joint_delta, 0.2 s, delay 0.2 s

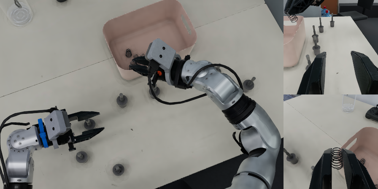R joints -50 -49 21 1 53 43 25, 391 -74 177, 57 71 -40, 77 -64 -4, 14. L joints -41 51 -29 13 -49 5 -71, 290 53 155, -1 -99 -15, -100 1 2, 33. Camera 73 17 954, 29 -10 -95, -32 -95 0

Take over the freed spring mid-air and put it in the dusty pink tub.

R323684525758486683220486 L563574544459469493492501
